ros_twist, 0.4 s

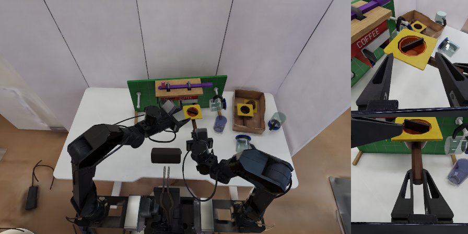R 284 -107 217, 95 15 -26, 15 -99 0, 16. L 345 -51 261, 58 -77 -25, -79 -61 4, 62. Camera -170 -31 992, 57 2 -82, 3 -100 0

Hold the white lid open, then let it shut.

right_twist: {linear: {x: 0.018, y: -0.065, z: -0.032}, angular: {x: -0.02, y: 0.02, z: -0.03}}
right_gripper: {position: 0.000}
left_twist: {linear: {x: 0.020, y: 0.003, z: -0.019}, angular: {x: 0.04, y: 0.04, z: 0.41}}
left_gripper: {position: 0.030}
